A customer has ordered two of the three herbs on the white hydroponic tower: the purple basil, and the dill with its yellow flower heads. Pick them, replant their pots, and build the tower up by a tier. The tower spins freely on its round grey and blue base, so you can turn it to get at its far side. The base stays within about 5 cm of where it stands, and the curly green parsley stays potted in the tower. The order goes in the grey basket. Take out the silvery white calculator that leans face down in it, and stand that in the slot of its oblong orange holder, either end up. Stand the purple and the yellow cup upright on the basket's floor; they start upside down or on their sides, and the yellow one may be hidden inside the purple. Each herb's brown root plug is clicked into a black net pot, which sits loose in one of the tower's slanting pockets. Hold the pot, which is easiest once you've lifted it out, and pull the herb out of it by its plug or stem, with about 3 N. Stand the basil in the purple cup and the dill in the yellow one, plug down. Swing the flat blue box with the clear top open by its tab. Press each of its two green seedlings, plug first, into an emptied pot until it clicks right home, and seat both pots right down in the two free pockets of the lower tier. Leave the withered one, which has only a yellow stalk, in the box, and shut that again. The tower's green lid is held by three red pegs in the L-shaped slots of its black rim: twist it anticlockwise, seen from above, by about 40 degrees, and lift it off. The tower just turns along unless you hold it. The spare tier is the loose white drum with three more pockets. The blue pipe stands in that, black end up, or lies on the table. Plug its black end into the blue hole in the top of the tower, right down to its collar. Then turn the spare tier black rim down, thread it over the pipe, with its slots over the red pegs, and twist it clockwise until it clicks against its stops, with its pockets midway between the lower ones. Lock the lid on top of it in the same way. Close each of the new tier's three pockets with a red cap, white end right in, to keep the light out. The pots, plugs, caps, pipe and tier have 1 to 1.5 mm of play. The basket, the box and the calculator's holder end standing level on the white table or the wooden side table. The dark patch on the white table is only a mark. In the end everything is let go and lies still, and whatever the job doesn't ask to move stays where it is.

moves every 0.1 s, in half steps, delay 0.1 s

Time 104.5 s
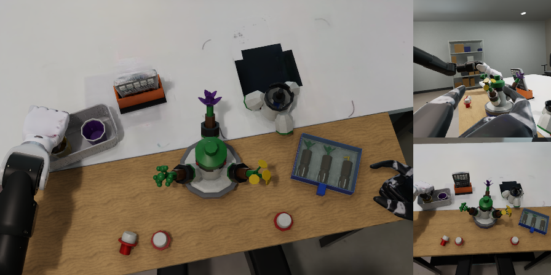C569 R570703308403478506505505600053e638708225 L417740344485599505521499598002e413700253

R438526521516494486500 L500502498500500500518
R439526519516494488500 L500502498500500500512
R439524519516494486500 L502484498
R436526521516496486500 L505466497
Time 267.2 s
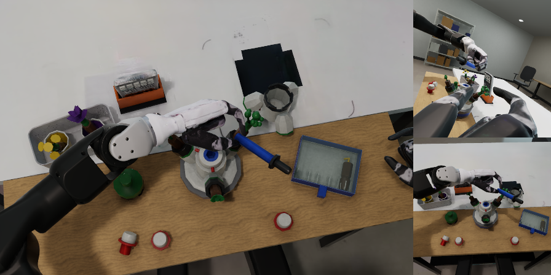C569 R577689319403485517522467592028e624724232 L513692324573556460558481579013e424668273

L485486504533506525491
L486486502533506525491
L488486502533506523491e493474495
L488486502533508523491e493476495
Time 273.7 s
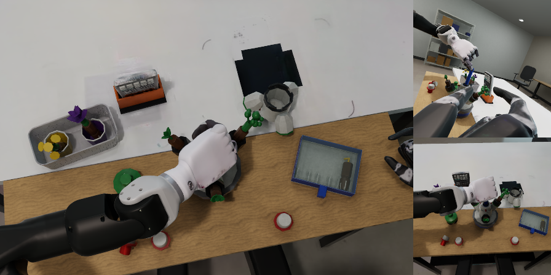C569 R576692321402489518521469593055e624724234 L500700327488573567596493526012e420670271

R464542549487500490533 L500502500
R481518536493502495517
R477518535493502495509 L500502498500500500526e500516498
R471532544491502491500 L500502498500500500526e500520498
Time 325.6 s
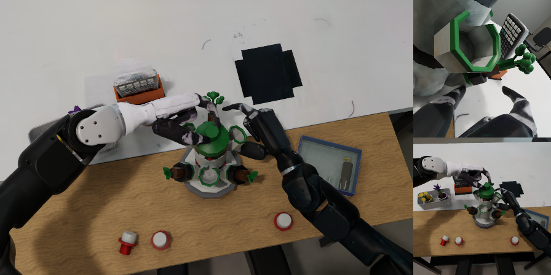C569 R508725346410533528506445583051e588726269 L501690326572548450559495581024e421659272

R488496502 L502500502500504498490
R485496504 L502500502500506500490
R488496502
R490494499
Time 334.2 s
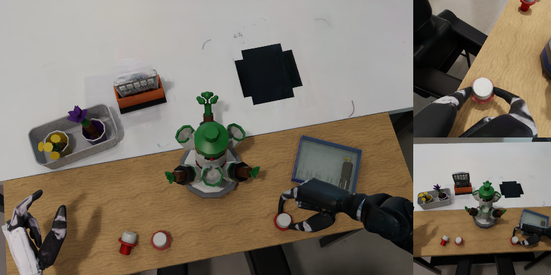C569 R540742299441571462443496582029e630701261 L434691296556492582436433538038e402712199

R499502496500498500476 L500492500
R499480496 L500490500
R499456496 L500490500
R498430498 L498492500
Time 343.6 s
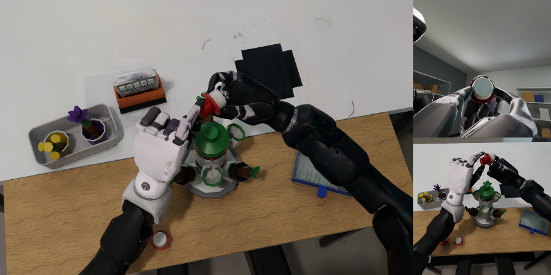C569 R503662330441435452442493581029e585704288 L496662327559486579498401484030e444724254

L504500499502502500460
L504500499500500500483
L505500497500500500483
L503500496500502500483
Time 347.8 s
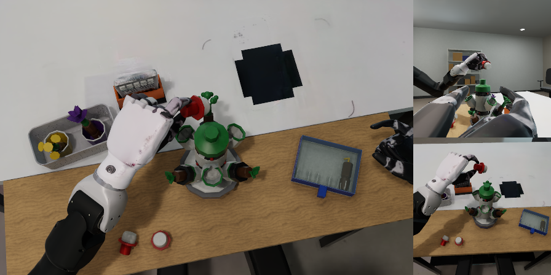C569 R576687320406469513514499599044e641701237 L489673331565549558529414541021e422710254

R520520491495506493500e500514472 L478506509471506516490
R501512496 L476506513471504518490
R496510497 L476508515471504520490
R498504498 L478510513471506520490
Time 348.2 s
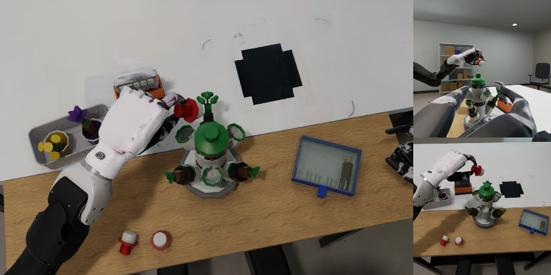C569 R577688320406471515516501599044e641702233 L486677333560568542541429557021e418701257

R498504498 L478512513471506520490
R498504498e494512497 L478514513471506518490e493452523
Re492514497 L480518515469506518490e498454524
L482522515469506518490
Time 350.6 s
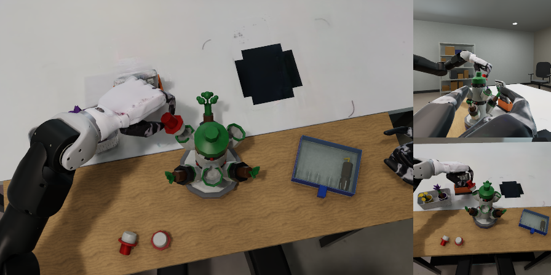C569 R577689320405471515515501599045e641703233 L479698336540592496561477576021e419688265

L511518496494504501490
L513514494
L513514494
L513516496
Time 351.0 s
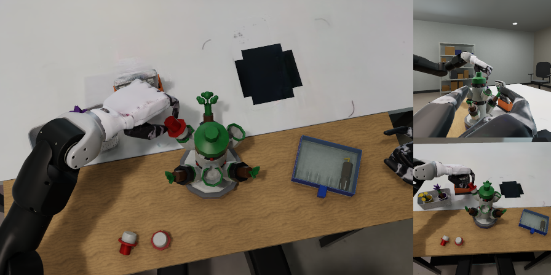C569 R577689320405471515515501599045e641703233 L481701335539592493563480575021e420689266

L508512497
L507512497
L509512495
L509510495
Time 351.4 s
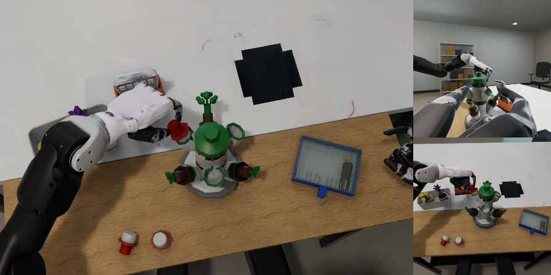C569 R577689320405471515515501599045e641703233 L482703334539592492563480575021e420690265

L509510495
L508510497
L508510497
L506506499
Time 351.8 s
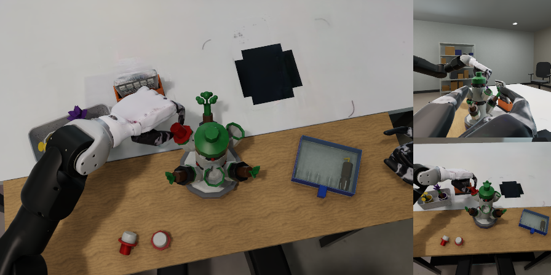C569 R577689320405471515515501599045e641703233 L483705334539592493562479575021e420691265

L505506497
L505506497
L505506497
L505506497
L505506497
L502504498
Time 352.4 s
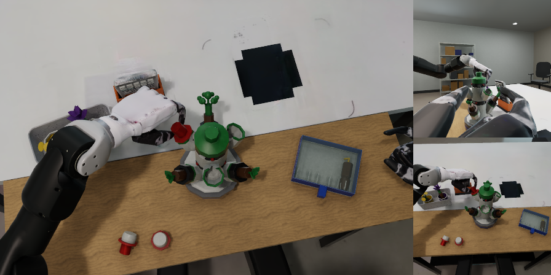C569 R577689320405471515515501599045e641703233 L483705334539592494562479575021e421692265

L502504498
L502504498
L502504498
L502504498
L502504498
L503504496
L503504496
L500502498
L500500500
L500500500500500500526
L500500498500500500526
L500500498500500500517
L495492503
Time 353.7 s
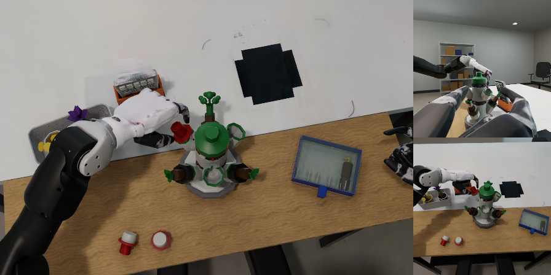C569 R577689320405471515515501599045e641703233 L484706333539592492563480575037e421692265

L495490503
L495490503
L493490503
L483468504
L471446502
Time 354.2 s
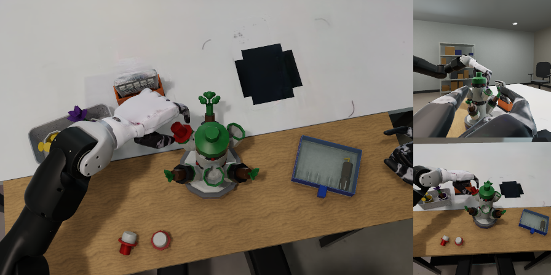C569 R577689320405471515515501599045e641703233 L484706333540591491563481575037e420691265

L454442485504500503512
L440442471508498503512
L452460481508498503508
L453480473508498503500
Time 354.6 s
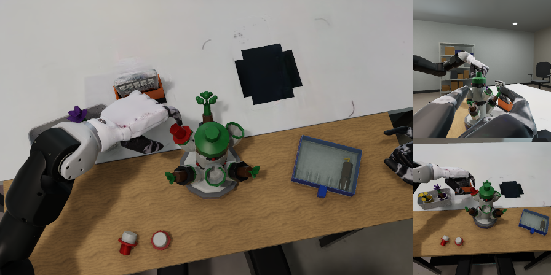C569 R577689320405471515515501599045e641703233 L478698328538592491564480574046e415688261

L452496455
L444504443503500505500
L444510443505500507500
L448514440507502507500
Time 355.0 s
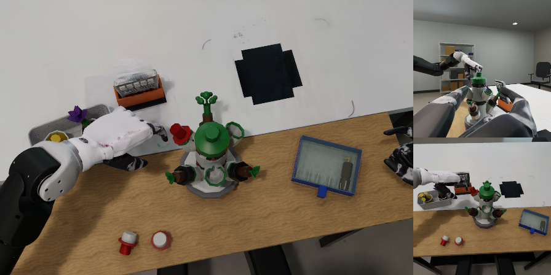C569 R577689320405471515515501599045e641703233 L471700318535593491567482572046e408689253

L453518436507504507500
L463510462505502505500
L473516464505504507500
L478524454509508509500
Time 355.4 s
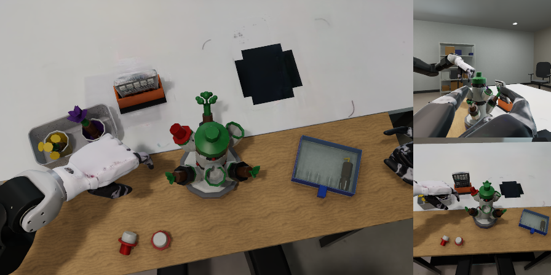C569 R577689320405471515515501599045e641703233 L466705308531594491571483569046e402691243

L476534444508510511500
L486544447508510513500
L495548455510512516500
L505552454510514516500
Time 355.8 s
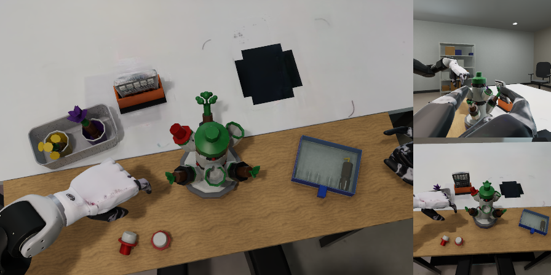C569 R577689320405471515515501599045e641703233 L465715297521598494579487560046e399694236

L512556459510516516500
L517556466508516513500
L520548473508514511500
L517532482507510509500
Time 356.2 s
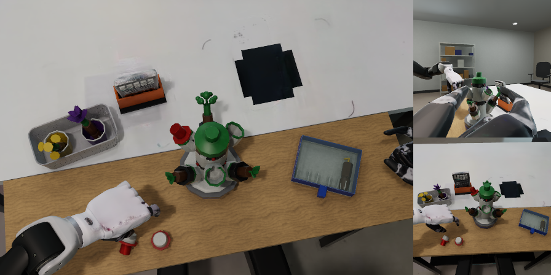C569 R577689320405471515515501599045e641703233 L468725291511599497585492552046e400698233

L514526488505508505500
L509522495505506505500e498496502
L509520495503506505500e496492501
L502514498505504505500
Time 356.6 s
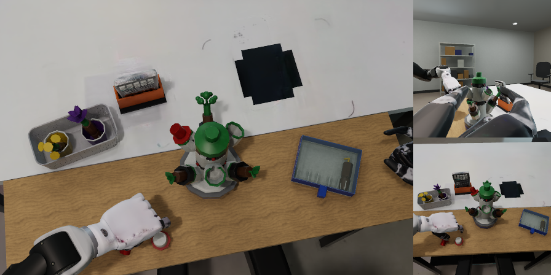C569 R577689320405471515515501599045e641703233 L471733287507600496588495547047e401700232

L499506506508502503500
L499504504506502503500
L502506502e493486503
L502506502e491482505
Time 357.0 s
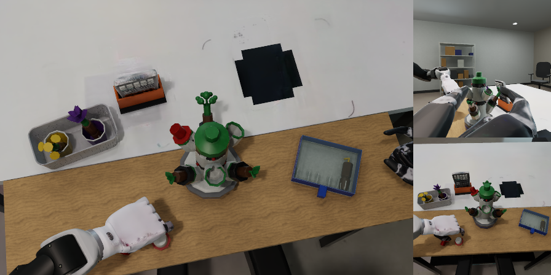C569 R577689320405471515515501599045e641703233 L473736286506600497589496545047e401700233

L497506504505502505500
L493498509507500505500
L495492509
L494490511
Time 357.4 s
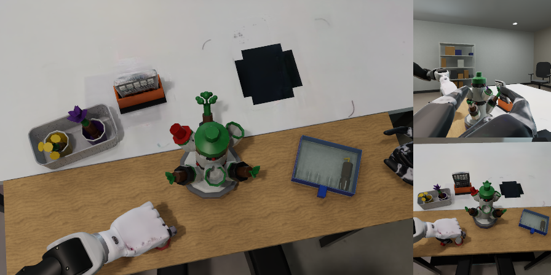C569 R577689320405471515515501599045e641703233 L473737286504600498590497544047e401700233

L492490511
L492490511
L492490511
L494490511
L492490511
L492490511
L492490511
L494490511
L494490511
L495492507
L495492507
L495492507
L495492507
L495492507
L495492507
L495492507
L495494507
L497496506
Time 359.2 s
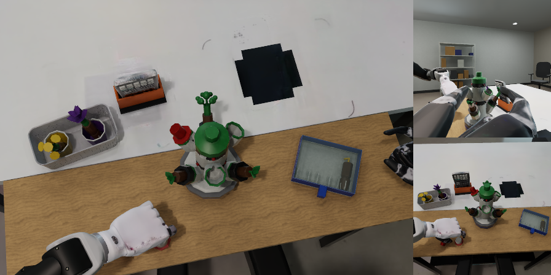C569 R577689320405471515515501599045e641703233 L473737287504600499590497544047e401699233

hold
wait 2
L500516502
L501534504
L502540500
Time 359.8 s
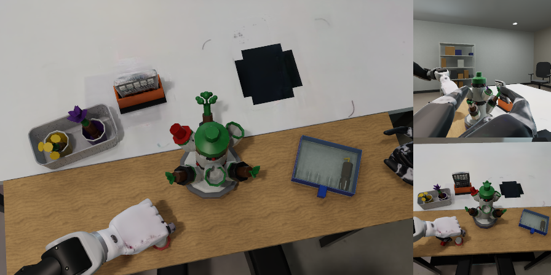C569 R577689320405471515515501599045e641703233 L472738289503600503589496545047e401700233

L507538493e502504498
L505522493e498496502
L501512494
L498502502500500500460
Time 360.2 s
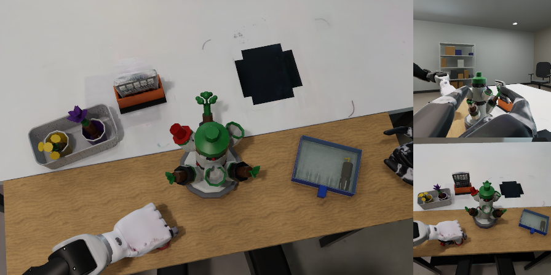C569 R577689320405471515515501599045e641703233 L473743287504600500590496544038e401701232

L500500502500500500460
L498500500500500500473
L498500500500500500475
L500502500500500500475
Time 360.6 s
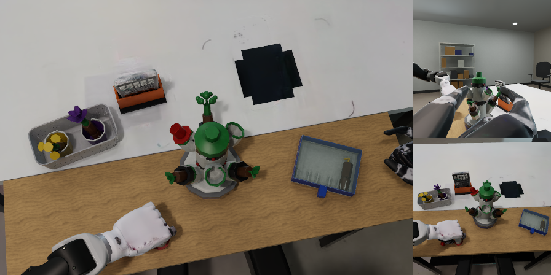C569 R577689320405471515515501599045e641703233 L473743288504600500590496544029e401701233

L500500500500500500475
L500478498
L502456498
L500430502
L497416506
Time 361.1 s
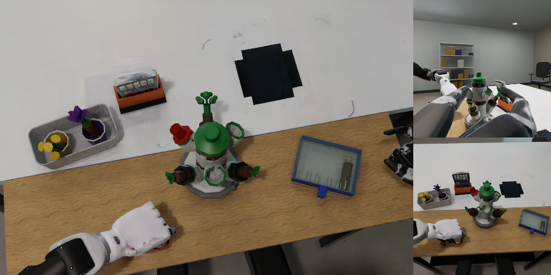C569 R577689320405471515515501599045e641703233 L473737287505600499589497544029e400698234

L497442508e487456516
L497474508e493474509
L498496502
hold
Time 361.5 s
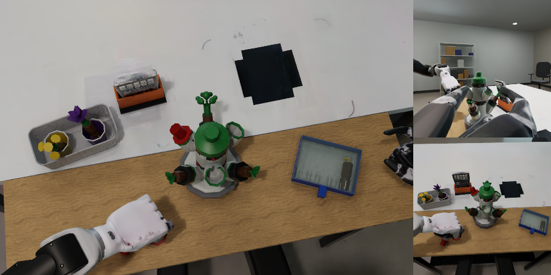C569 R577689320405471515515501599045e641703233 L472729288504600501589496545029e398692236

hold
hold
L507480509490498486490
L512460518480494473490
L509450532480492469490
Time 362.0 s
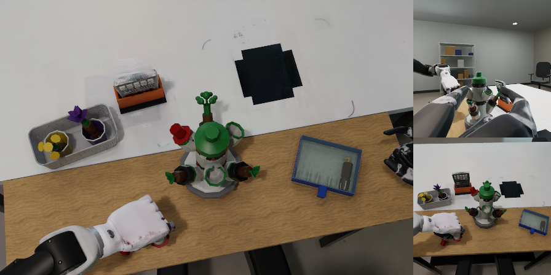C569 R577689320405471515515501599045e641703233 L474726288513599492588492546029e399691237

L511446536482492469490
L513448534482492469490
L515448535481492467490
L515448533481492467490
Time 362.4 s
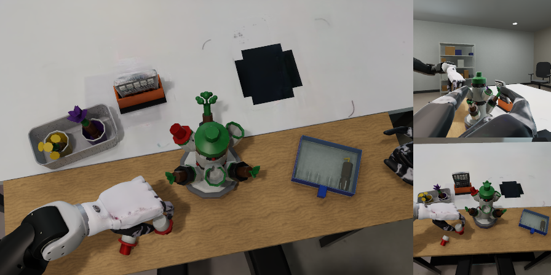C569 R577689320405471515515501599045e641703233 L477716293536591479582480553029e400690240

L515448533481494467490
L518450531481494467490
L518450531481494467490
L518452527478494469490
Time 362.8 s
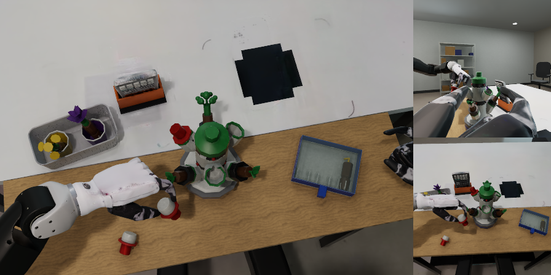C569 R577689320405471515515501599045e641703233 L480706299557576469573470561029e402691244

L516452529478494469490
L516452529480494469490e525530520
L518452529481492467490e530536519
L520450527479492465490
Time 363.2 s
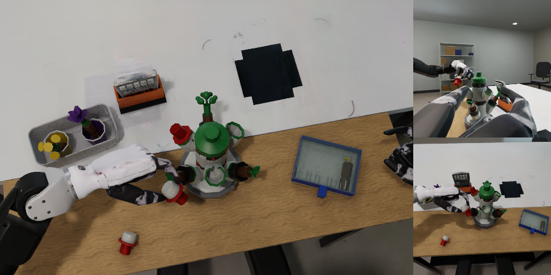C569 R577689320405471515515501599045e641703233 L483695304573557463563464569029e405694247

L519460525477494466490
L519458525477494466490
L518456527477494464490
L519456525479494467490
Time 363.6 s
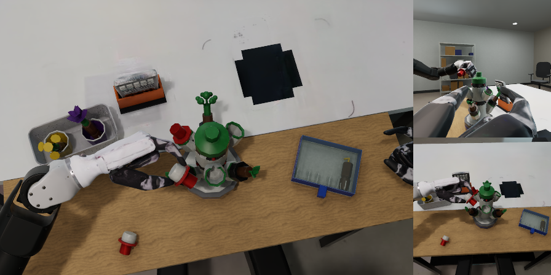C569 R577689320405471515515501599045e640704233 L486686309585532459551463578029e410698250

L518458527479492467490
R473490502503500505496 L515464522480494471490
R445482506505500509500 L514472516484496473490
R424474505506498513500e456552536 L514474516485496476490e525526508
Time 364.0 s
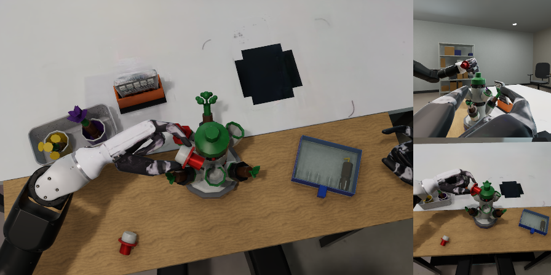C569 R573688320406470515516500599045e638706235 L489678313591509461540465585029e414701252

R422468505508498515500e449556541 L514476516485496478490
R422466505508500515500 L514474516485496476490
R422468505508500515500 L512474514485496476490
R421466504508498515500 L514476512485498476490
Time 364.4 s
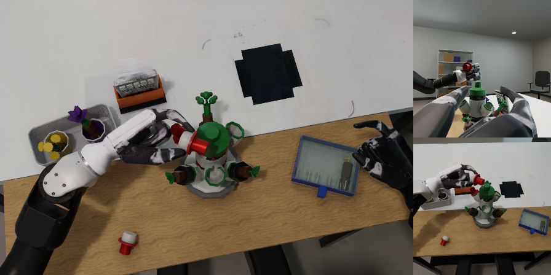C569 R559684321409462515517498598045e630715242 L491673317593490464531469590029e418705254

R420466506508498515500 L514476514485498476490
R422466505508498513500 L514476514485496478490e513506508
R422466505508498515500 L514478514485496478490e509502507
R421466504508498515500 L514482512485498480490
